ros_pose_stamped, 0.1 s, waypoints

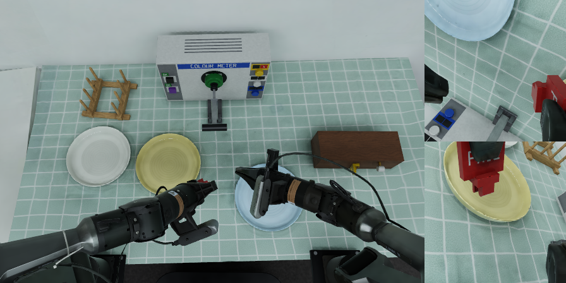R 219 -59 149, 46 77 -44, 82 -17 55, 0. L 177 39 142, 43 -37 -82, -20 85 -48, 7. Camera 3 -5 858, 38 2 -92, 0 -100 -2
right_pose: {position: {x: 0.2186, y: -0.0586, z: 0.1491}, orientation: {x: -0.563, y: -0.637, z: -0.518, w: 0.095}}
right_gripper: {position: 0.0000}
left_pose: {position: {x: 0.1773, y: 0.0390, z: 0.1422}, orientation: {x: -0.153, y: 0.943, z: -0.225, w: 0.194}}
left_gripper: {position: 0.0074}

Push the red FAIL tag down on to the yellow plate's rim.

right_pose: {position: {x: 0.2693, y: -0.0686, z: 0.1665}, orientation: {x: -0.620, y: -0.608, z: -0.497, w: 0.001}}
left_pose: {position: {x: 0.1762, y: 0.0520, z: 0.1369}, orientation: {x: -0.264, y: 0.924, z: -0.207, w: 0.182}}
left_gripper: {position: 0.0000}
